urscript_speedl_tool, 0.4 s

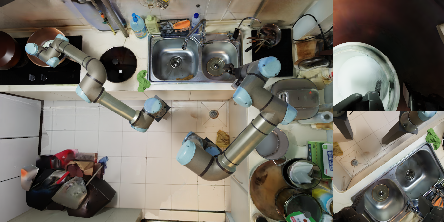R 247 1010 265, -21 96 15, -79 -26 56, 87. L -1014 1424 571, -14 97 20, 55 24 -80, 39. Camera 1530, -9 99 9, 100 9 0

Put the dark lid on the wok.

speedl(in_tool([0.000, 0.000, 0.000, 0.00, 0.00, 0.00]), a=5) # right
rq_move(1) # right
speedl(in_tool([0.000, -0.003, -0.008, 0.00, 0.00, 0.00]), a=5) # left
rq_move(144) # left
